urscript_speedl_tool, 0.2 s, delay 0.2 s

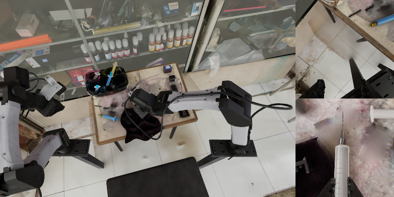R -52 773 377, -41 81 42, 68 -3 73, 14. L -380 639 315, 22 92 32, 81 1 -59, 40. Camera 837, -1 88 48, 100 1 0

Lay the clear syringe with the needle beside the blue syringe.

speedl(in_tool([0.139, 0.027, 0.166, 0.21, 0.20, -0.25]), a=5) # right
rq_move(255) # right
speedl(in_tool([0.000, 0.000, 0.000, 0.00, 0.00, 0.00]), a=5) # left
rq_move(147) # left
